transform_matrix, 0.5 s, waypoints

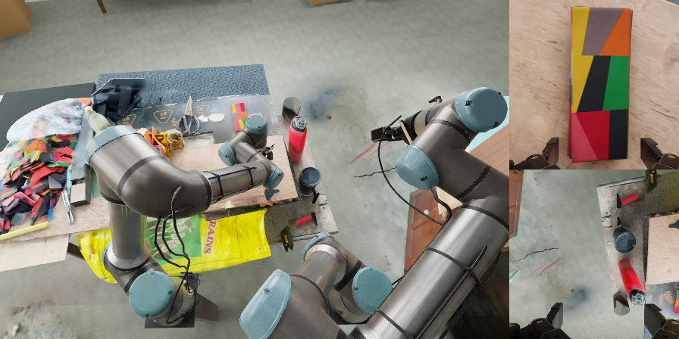R 371 -366 424, 46 0 -89, 1 100 1, 87. L 498 10 36, -1 0 -100, 47 -88 -1, 87. Camera -83 24 1046, 50 -1 -86, -2 -100 0
right matrix: -0.888 0.014 0.460 0.371 0.019 1.000 0.005 -0.366 -0.459 0.013 -0.888 0.424; gripper: 0.087
left matrix: 0.883 0.469 -0.006 0.498 0.469 -0.883 0.004 0.010 -0.004 -0.007 -1.000 0.036; gripper: 0.087

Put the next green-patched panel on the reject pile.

right gripper: 0.088
left matrix: 0.885 0.466 -0.007 0.499 0.466 -0.885 0.005 0.010 -0.004 -0.007 -1.000 0.036; gripper: 0.057
